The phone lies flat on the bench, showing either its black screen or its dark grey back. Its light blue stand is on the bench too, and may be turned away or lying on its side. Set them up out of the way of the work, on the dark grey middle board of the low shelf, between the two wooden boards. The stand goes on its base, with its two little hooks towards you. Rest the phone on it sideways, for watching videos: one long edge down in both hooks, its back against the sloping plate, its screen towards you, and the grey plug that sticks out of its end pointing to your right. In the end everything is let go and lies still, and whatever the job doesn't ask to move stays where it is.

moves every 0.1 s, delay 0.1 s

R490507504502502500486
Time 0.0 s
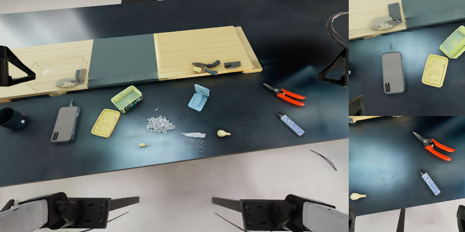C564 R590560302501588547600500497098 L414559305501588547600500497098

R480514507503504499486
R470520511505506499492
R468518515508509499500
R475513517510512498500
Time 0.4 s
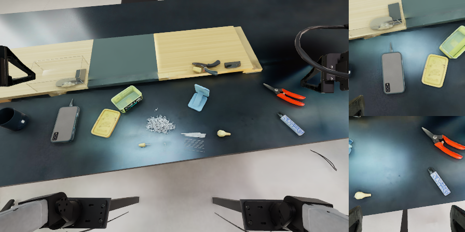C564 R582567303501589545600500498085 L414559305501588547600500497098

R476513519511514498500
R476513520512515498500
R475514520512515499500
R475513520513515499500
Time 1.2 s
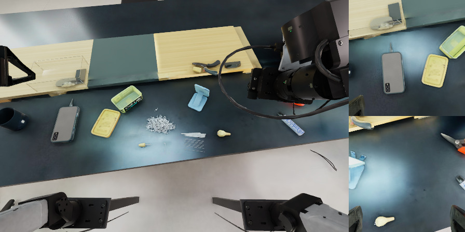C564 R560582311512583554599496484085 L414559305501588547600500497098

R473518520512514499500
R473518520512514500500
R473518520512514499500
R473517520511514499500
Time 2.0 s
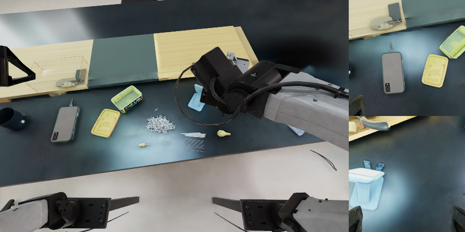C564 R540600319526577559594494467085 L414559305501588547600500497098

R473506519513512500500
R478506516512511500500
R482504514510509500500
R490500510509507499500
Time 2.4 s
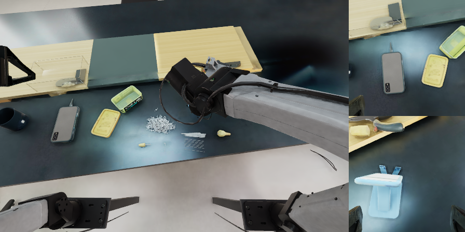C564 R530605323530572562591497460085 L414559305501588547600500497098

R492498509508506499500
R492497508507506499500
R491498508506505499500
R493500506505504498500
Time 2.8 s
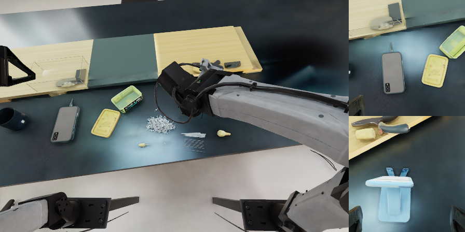C564 R526607326532569564589500455085 L414559305501588547600500497098

R496501504504504497500
R496501504504504496500
R495500505504504496500
R497500503504503496500
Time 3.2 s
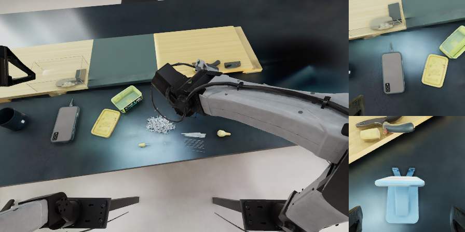C564 R524609327533569565588501453085 L414559305501588547600500497098

R500498502503502496500
R503496501503502496500
R503496501503502497500
R503496501503502497500
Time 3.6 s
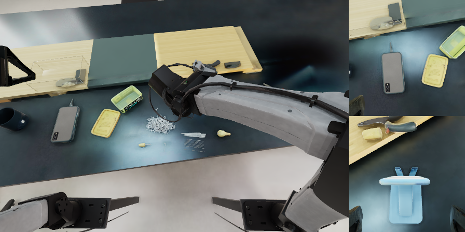C564 R523609327534568565588501452085 L414559305501588547600500497098

R503496501502501496500
R502497501502501497500
R502498500
hold
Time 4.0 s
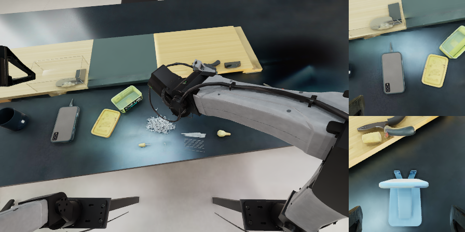C564 R523608327536566566588500452085 L414559305501588547600500497098

hold
hold
hold
hold
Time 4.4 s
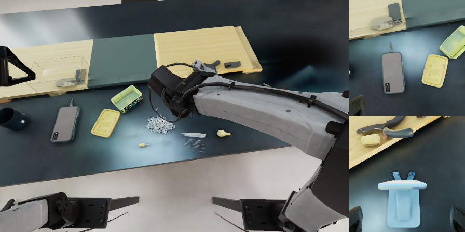C564 R523608327537565566587500451085 L414559305501588547600500497098

R503507508
R506513514
R506513514
R508515515
R509515514
R508516514
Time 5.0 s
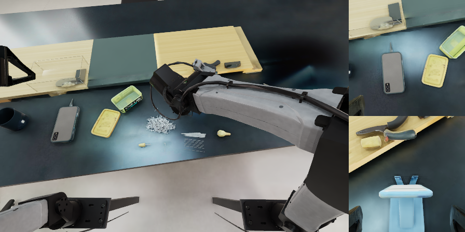C564 R524610331537564567587501451085 L414559305501588547600500497098

R507516512499499500500
R505514510
R504512507
R504511507
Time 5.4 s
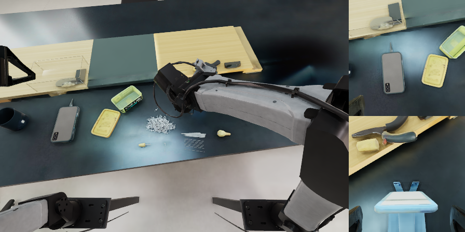C564 R526613334538564567587501451085 L414559305501588547600500497098

R506512507
R506513508
R506513507
R504512505
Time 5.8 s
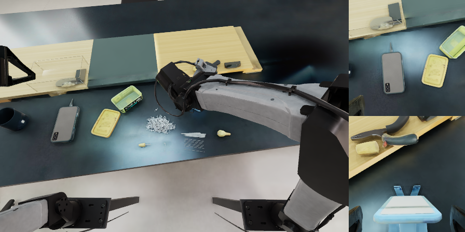C564 R527614336538563568587501450085 L414559305501588547600500497098

R503510502
R502509501497499501500
R502509500497499501500
R502509500497499501500
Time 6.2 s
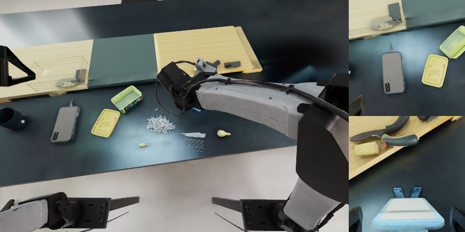C564 R527615337538563568587501451085 L414559305501588547600500497098

R503508501
R503507501
R502505500
R500503500
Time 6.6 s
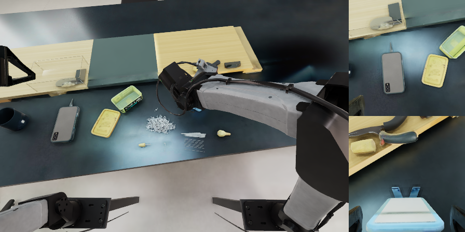C564 R528616337538565567587500451085 L414559305501588547600500497098

hold
hold
hold
hold
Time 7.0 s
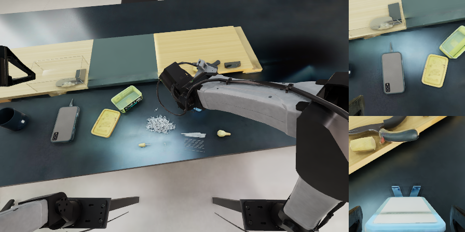C564 R528617337537565566587500451085 L414559305501588547600500497098

R500500500500500499460
R500499500500500499460
R500499500500500499460
R500499500500500499460
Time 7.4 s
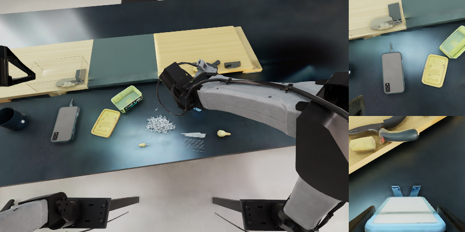C564 R528617337537565566587500451059 L414559305501588547600500497098

R500499500500500499460
R500499500500500500460
hold
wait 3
R500489500 L507504502502505500486
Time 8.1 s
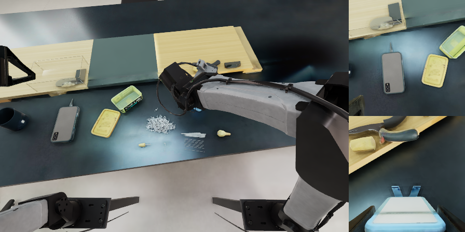C564 R528617337537565566587500451059 L414559305501588547600500497098

R500479499 L515509505503509499486
R500465500 L525514508506516498492
R498452501502499501490 L534514513510522498500
R495448501504495502490 L539513516513525497500
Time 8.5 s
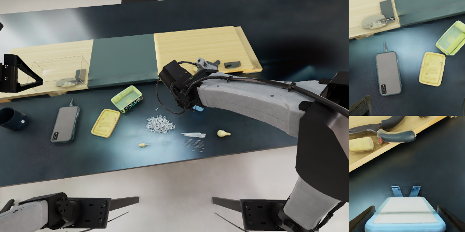C564 R528614337538566565587497451059 L418564305505588546599499489085

R493448499505491503490 L541511519515527497500
R490454498506485503490 L541510520515527496500
R486460499507480504490 L542510521516528496500
R483470499507476504490 L542509521516528496500
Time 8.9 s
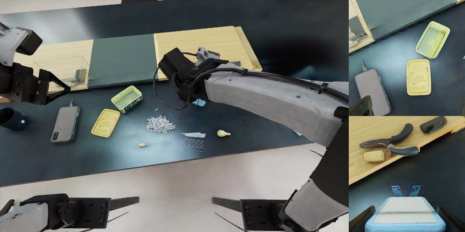C564 R527605336533565568591496459059 L429572308520584550594498466085

R477473501508473505490 L543509520516528496500
R473471503509472506490 L543508520517528496500
R471467505511472507490 L544508519517528495500
R471464506512471508490 L544509519516529495500
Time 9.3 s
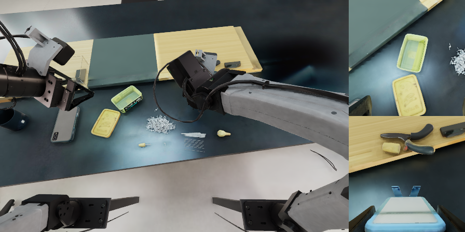C564 R524604334517566573598494482059 L441579312535579550582500443085

R471463506512471509490 L544510519516529495500
R471463505512471509490 L544512519515529495500
R472461506512471509490 L545512517515529495500
R472461505512471509490 L545511516515529495500
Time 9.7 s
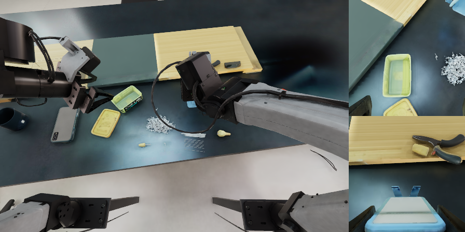C564 R518602333493565576599496512059 L454587317552572546562505422085

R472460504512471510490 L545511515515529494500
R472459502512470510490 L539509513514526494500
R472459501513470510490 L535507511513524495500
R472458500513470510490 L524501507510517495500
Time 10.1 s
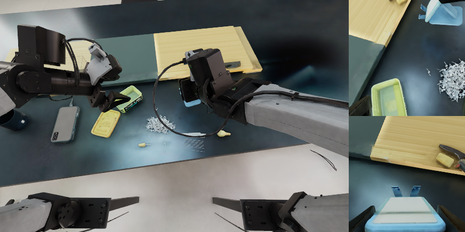C564 R513601333475564573594498534059 L464592321562568539545510411085

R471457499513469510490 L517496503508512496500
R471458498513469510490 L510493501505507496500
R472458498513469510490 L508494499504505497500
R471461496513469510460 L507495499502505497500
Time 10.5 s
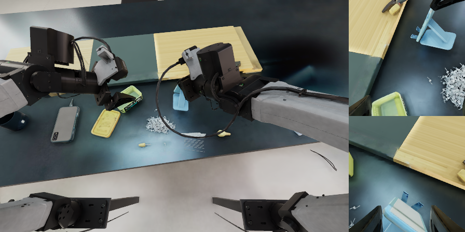C564 R508599333456561565582499557033 L467593322567565537537515408085

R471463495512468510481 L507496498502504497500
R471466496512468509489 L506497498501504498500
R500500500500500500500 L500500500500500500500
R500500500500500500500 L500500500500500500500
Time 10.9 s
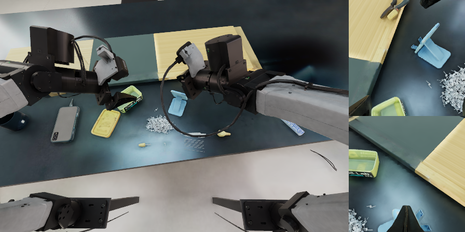C564 R503595332439556555566499575000 L468592322569563536535516407085

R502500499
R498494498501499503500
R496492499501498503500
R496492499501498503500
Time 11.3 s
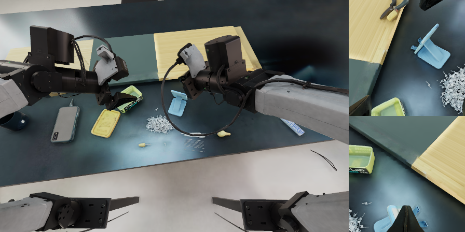C564 R505597333442559556568498573000 L468592322569562536534516407085

R496491498501503503540 L490495497
R494490497501507504540 L481489494
R495488495500513504540 L471482489
R495487494500518504540 L463473487
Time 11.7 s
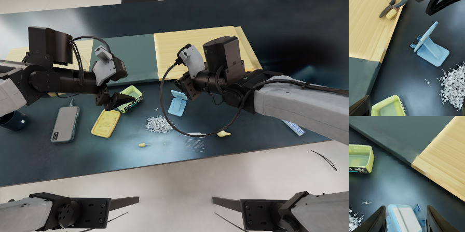C564 R505598332444560557571499571042 L466592321569563536534515407085

R498487495501516504538 L473473487
R502485496501519505519 L478475485
R504483496500522505500 L480479483499503500500
R503481495500525505500 L485484486
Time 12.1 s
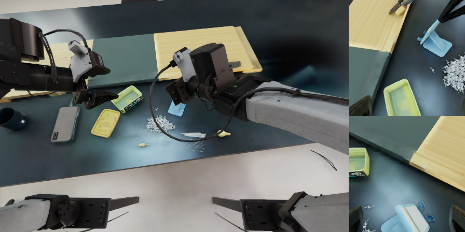C564 R503598330453561564580499560084 L456586320568563538536517408085

R501479494500527505500 L490487489
R502475497501528506500 L498492490
R502474499502530506500 L499493492
R504480499501530506500 L500492494
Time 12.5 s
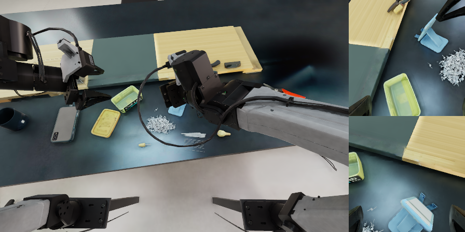C564 R501595327470562572593500538084 L453584318569563536534516407085

R505487497500530504500 L500491495
R506493496498530503500 L500492497
R507494495498530503500 L500494498
R507501494499530503500 L500498499
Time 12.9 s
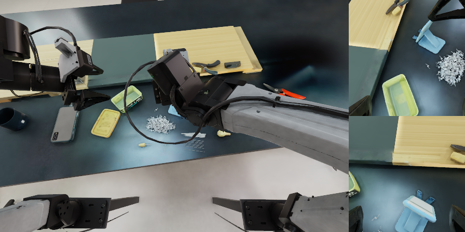C564 R500593326486563576599501517084 L453582317569563536534516407085

R508509493499530502500
R508518493499527502500
R508519494500524502500
R509515495501520502500
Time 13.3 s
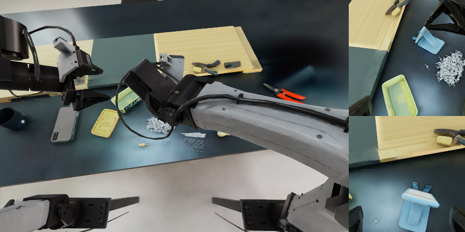C564 R499598324505566575600501492084 L453582316569563536534516407085

R507508497502517502500
R504500499503512503500
R503499499503510502500
R502499499503508502500
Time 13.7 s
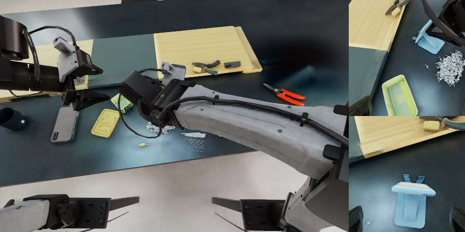C564 R501604323515567573598501478084 L453582316569563536534516407085

R501501499503508501500
R500502498502507501500
R500502498502507501500
R500501499503507501500
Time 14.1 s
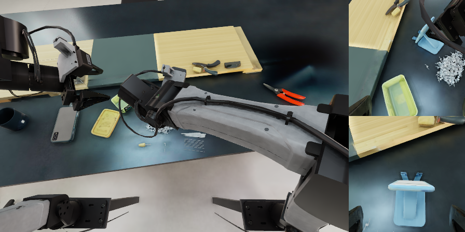C564 R501606322519567572596502473084 L453582316569563536534516407085

R501498499503506501500
R501496500503504500500
R501493500503503500500
R501492501503502500500
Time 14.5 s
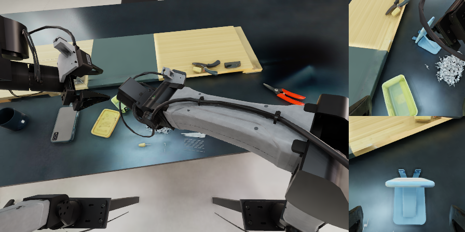C564 R501608322522567571595502469084 L453582316569563536534516407085

R500493501503502500500
R501494500503502500500
R500495500
R500497500
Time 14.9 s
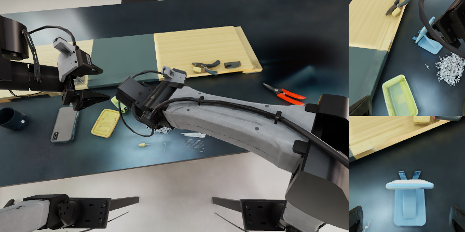C564 R501607322522566572595503468084 L453582316569563536534516407085

R500498500
hold
hold
hold
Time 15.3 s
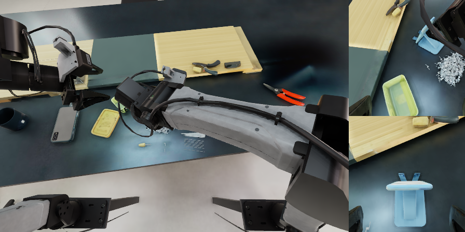C564 R501606322523565572594503467084 L453582316569563536534516407085

R503508507
R507516513499500498500
R506516512
R509521515498500497500
R510521515
R510520516
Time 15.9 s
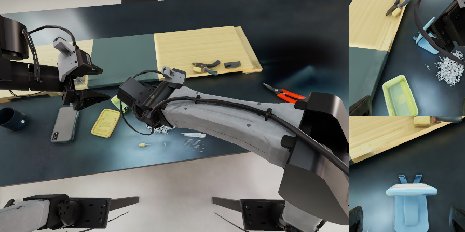C564 R501609325524565572594502467084 L453582316569563536534516407085

R509519514
R506516512
R504513508
R503512507
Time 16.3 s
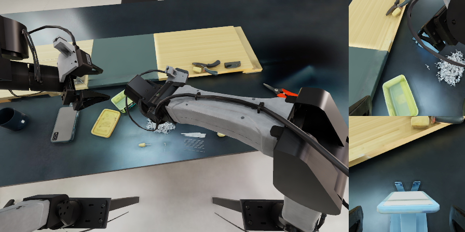C564 R504613329525564573594502466084 L453582316569563536534516407085

R504513507
R505515508
R506516508
R505515507497499499500
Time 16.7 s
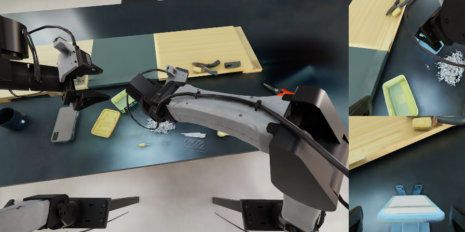C564 R504614331525564573594502466084 L453582316569563536534516407085

R503513504497498500500
R502511502497498500500
R502508502498498501500
R503508501497498501500
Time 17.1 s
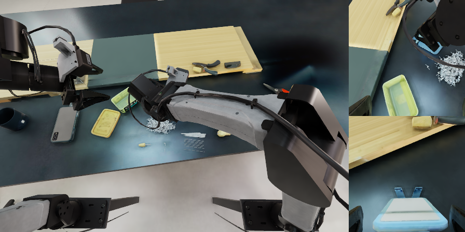C564 R504615332526563573594501466084 L453582316569563536534516407085

R503508501497499500500
R502505501
R500502501
hold
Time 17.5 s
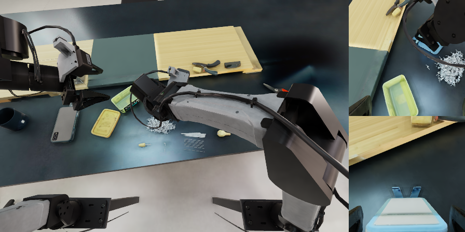C564 R505617332525565572594500467084 L453582316569563536534516407085

hold
hold
hold
R500500500500500500460
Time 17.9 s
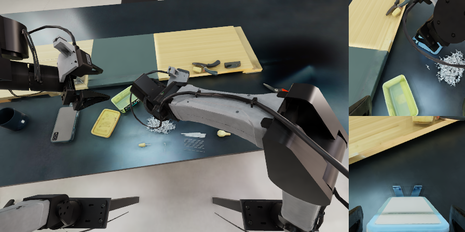C564 R505617332525565571594500467084 L453582316569563536534516407085

R500500500500500500460
R500500500500500500460
R500500500500500500460
R500500500500500500460
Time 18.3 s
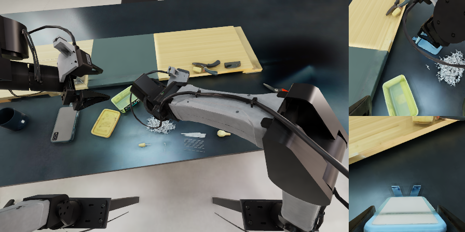C564 R505617332525566571594500467059 L453582316569563536534516407085

R500500500500500500460
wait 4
R500490500 L509510507499502499500
R501480500 L518520514498504498500
R501480500 L516519513498503498500
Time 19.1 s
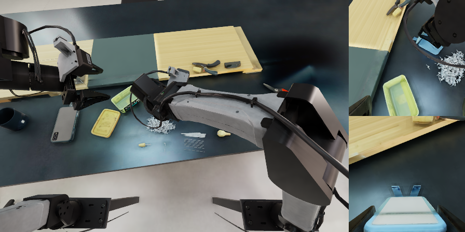C564 R505617332525566571594500467059 L454583318569563536534516407085

R500466501 L521522515498504497500
R500453501502499501490 L523520518499505496500
R499455502503499502490 L520514515500505497500
R499456501504495502490 L514508509500503497500
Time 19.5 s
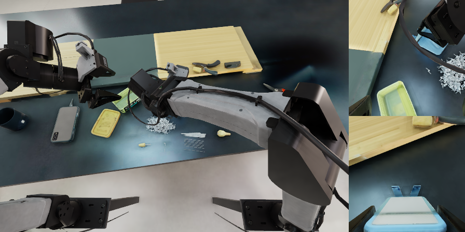C564 R505613332525567570595498468059 L459591322571563530531511405085

R499455499505491502490 L508497504503502497500
R495458500506485503490 L506493502503502498500
R491462500507480504490 L506495500502502498500
R487468502507476505490 L506495498501502498500
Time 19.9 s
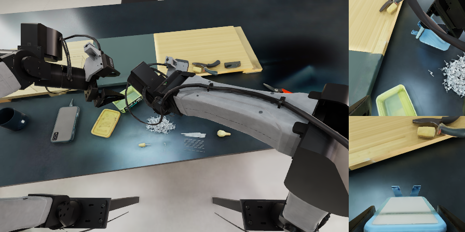C564 R505607331517567572598497480059 L460593324572563530530511405085

R483471504508474506490 L505495498501502498500
R479471505509473507490 L504496499
R477468506510472508490 L502497499
R474465506511471508490 L501497500
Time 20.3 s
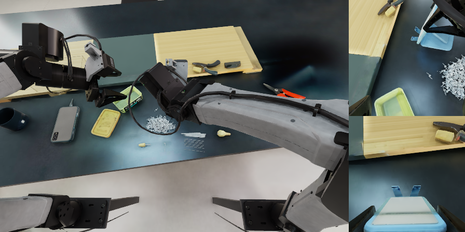C564 R503607330502567574600497501059 L461592324573562529529510405085

R474463505511471509490 L500498500
R474462504511471509490
R474462503511470510490
R474462503511470510490
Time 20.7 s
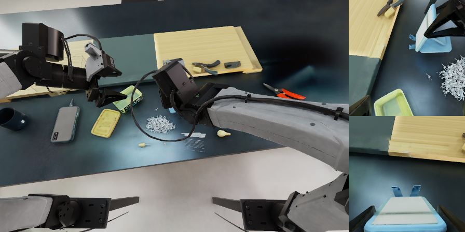C564 R499606330478566572595499530059 L462592324574561529529510405085

R474462502511470510490
R473461500511470510490
R473460498511469510490
R474459497512469510490
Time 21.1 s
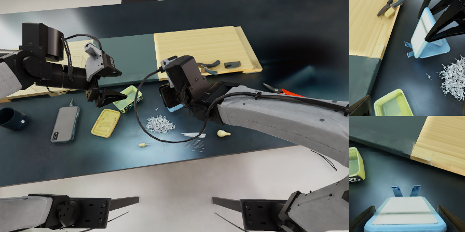C564 R496606331461565565586501551059 L462592324574561529529510405085

R475459497512469510490
R475459496512469510490
R475460495511468510490
R474460495511468510490
